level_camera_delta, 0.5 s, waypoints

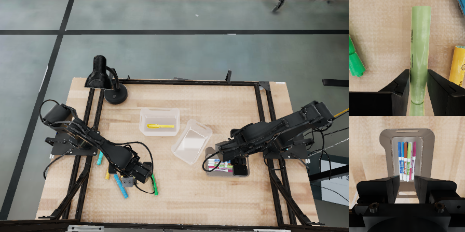R 248 856 225, 0 100 0, -5 0 -100, 24. L -180 977 191, 0 100 1, -100 0 0, 16. Camera 1023, 0 90 43, 100 -1 0

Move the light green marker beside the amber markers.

R499500500500499499501 L500518498501501500484
